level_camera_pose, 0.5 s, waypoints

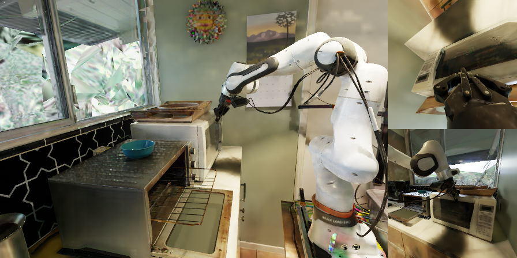R 132 217 1156, -32 89 32, -69 1 -72, 0. Camera 499, -1 23 97, 100 4 0
R533554539468589532431501428000

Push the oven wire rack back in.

R541553518466588533431500428000
